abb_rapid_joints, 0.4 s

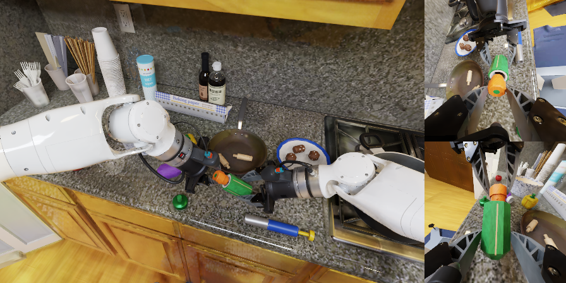R joints 19 -50 -43 -81 77 -17 47, 483 -12 70, 6 85 -53, 99 1 13, 46. L joints -34 -39 32 -104 -53 25 -43, 477 60 117, 26 -49 -83, -94 6 -33, 33. Camera 87 -15 668, 68 15 -72, 21 -98 0
T_ROB_R: MoveAbsJ [18.9,-49.9,-43.5,-81.5,76.9,-17.4,46.7], vmax, fine, tool0;
T_ROB_R: g_MoveTo 45.7;
T_ROB_L: MoveAbsJ [-33.6,-39.3,31.7,-103.9,-53.1,24.6,-42.8], vmax, fine, tool0;
T_ROB_L: g_MoveTo 32.7;

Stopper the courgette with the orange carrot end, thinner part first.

T_ROB_R: MoveAbsJ [19.0,-50.2,-42.6,-81.9,77.4,-17.7,46.9], vmax, fine, tool0;
T_ROB_R: g_MoveTo 0.0;
T_ROB_L: MoveAbsJ [-32.6,-42.0,31.2,-101.3,-57.3,26.7,-43.8], vmax, fine, tool0;
T_ROB_L: g_MoveTo 0.0;
